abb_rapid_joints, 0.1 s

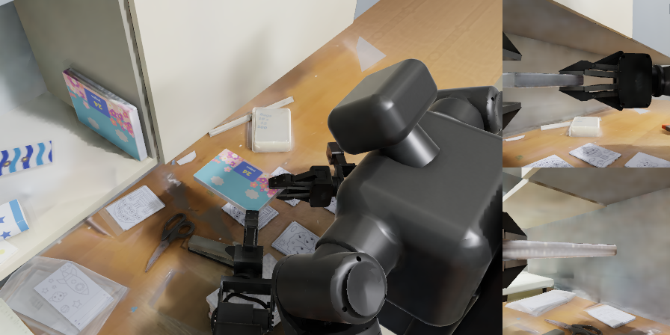R joints 26 -51 43 -148 -98 -23 -1, 270 -31 215, 77 64 0, 0 0 -100, 18. L joints 42 22 14 -140 -61 -47 -7, 249 78 214, 58 -82 -1, 0 1 -100, 43. Camera -114 528 986, 43 -54 -72, -78 -63 0
T_ROB_R: MoveAbsJ [26.5,-51.0,43.5,-148.1,-97.9,-22.8,-0.9], vmax, fine, tool0;
T_ROB_R: g_MoveTo 17.8;
T_ROB_L: MoveAbsJ [42.1,22.4,14.2,-140.0,-60.8,-46.9,-7.0], vmax, fine, tool0;
T_ROB_L: g_MoveTo 43.2;

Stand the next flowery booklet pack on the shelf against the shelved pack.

T_ROB_R: g_MoveTo 0.0;
T_ROB_L: MoveAbsJ [37.8,21.5,9.6,-139.2,-62.0,-45.0,-9.8], vmax, fine, tool0;
T_ROB_L: g_MoveTo 43.4;
